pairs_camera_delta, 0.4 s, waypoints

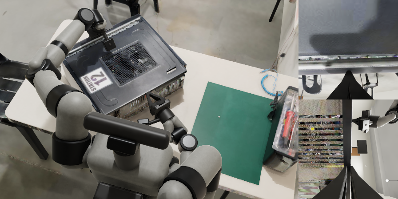R 0 -17 1264, -56 -72 41, 1 -51 -86, 5. L -226 -280 1401, -25 16 95, -82 48 -30, 0. Camera 1242, 0 -51 -86

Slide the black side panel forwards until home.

R: position x=-5 y=-5 z=+8 rotation rx=-0.5 ry=+0.9 rz=+0.7 grip=+1 | L: position x=-1 y=+4 z=+3 rotation rx=-0.7 ry=-0.1 rz=+0.2
